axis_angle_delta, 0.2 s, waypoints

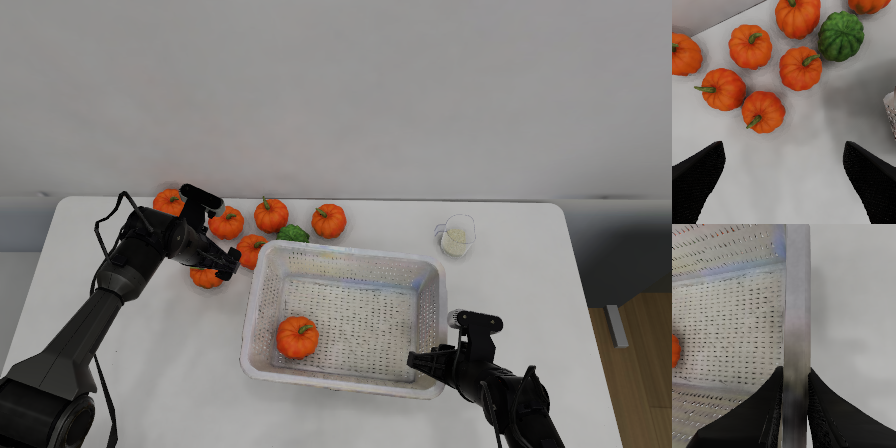R 263 -224 179, 49 23 -84, -6 -95 -29, 14. L 423 185 189, 32 -7 -95, -36 -93 -5, 99. Camera 29 -49 1002, 50 1 -87, 4 -100 2

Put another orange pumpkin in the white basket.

right position: 0.0 0.0 0.0; gripper: 0.0
left position: 1.8 2.0 -3.6; rotation: 0.16 0.14 0.98 7.7; gripper: 9.9
